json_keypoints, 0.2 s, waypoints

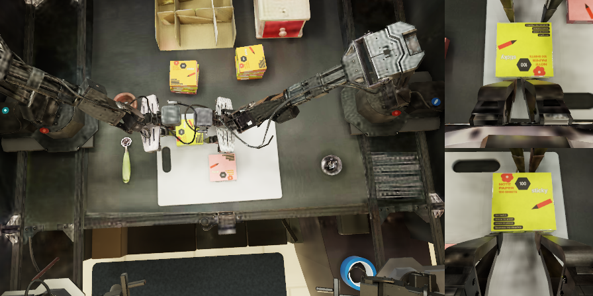R -66 48 30, 1 61 -79, 100 0 1, 40. L -55 145 34, 1 -52 -85, -100 -3 0, 4. Camera -312 13 1002, 20 -1 -98, -5 -100 0
{"right": {"points": [-67.1, -25.1, 124.9, -96.6, 47.7, 29.3, -36.3, 47.9, 29.8]}, "left": {"points": [-56.9, 208.1, 136.1, -67.1, 145.0, 33.8, -43.2, 145.7, 33.8]}}

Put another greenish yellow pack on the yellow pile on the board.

{"right": {"points": [-67.5, -23.4, 126.3, -97.7, 50.9, 32.1, -37.8, 51.6, 32.6]}, "left": {"points": [-56.9, 208.1, 134.3, -67.4, 144.3, 32.5, -44.2, 144.8, 32.5]}}
